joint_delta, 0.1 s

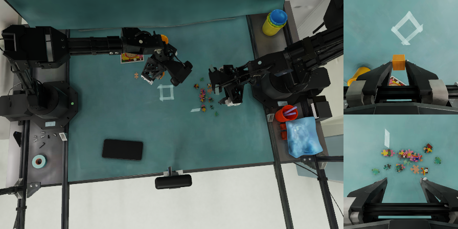R joints 5 -18 62 1 27 0, -25 -218 56, -3 34 -94, 100 8 0, 66. L joints 8 24 -6 0 72 51, 66 11 105, 0 1 -100, -72 69 1, 25. Camera -271 -8 861, 21 -1 -98, -10 -100 -1

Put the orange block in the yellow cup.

L577532437498523576490
